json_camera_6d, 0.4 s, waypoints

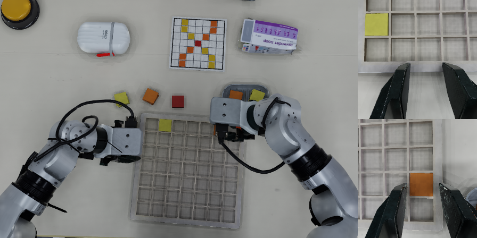R 93 17 853, -50 19 84, 9 -96 27, 34. L -86 61 851, 61 20 76, -9 98 -18, 34. Camera 864, -2 -18 -98
{"right": {"position": [0.093, 0.017, 0.853], "rotation": [-0.861, -0.212, -0.463, 0.089, -0.958, 0.273], "gripper": 0.034}, "left": {"position": [-0.086, 0.061, 0.851], "rotation": [0.785, -0.042, -0.619, -0.092, 0.979, -0.182], "gripper": 0.034}}

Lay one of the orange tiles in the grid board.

{"right": {"position": [0.110, 0.042, 0.835], "rotation": [-0.841, -0.196, -0.504, 0.089, -0.970, 0.227], "gripper": 0.034}, "left": {"position": [-0.086, 0.061, 0.851], "rotation": [0.785, -0.042, -0.618, -0.091, 0.979, -0.182], "gripper": 0.034}}
